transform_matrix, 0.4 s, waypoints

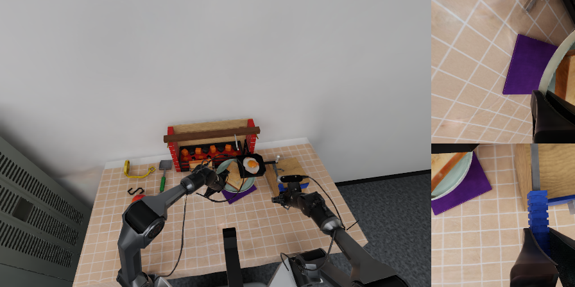R 237 -278 143, 53 2 -85, 1 -100 -2, 18. L 332 -31 104, 25 -32 -91, 57 -72 40, 3. Camera -121 14 939, 65 -4 -76, -10 -99 -3
right matrix: 0.849 0.007 0.529 0.237 -0.004 -1.000 0.021 -0.278 0.529 -0.020 -0.848 0.143; gripper: 0.018
left matrix: 0.783 0.568 0.254 0.332 0.622 -0.717 -0.315 -0.031 0.003 0.405 -0.914 0.104; gripper: 0.003

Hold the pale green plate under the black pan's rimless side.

right matrix: 0.850 0.007 0.527 0.237 -0.005 -1.000 0.020 -0.278 0.527 -0.019 -0.849 0.143; gripper: 0.000
left matrix: 0.791 0.566 0.231 0.333 0.611 -0.730 -0.305 -0.034 -0.004 0.383 -0.924 0.115; gripper: 0.000
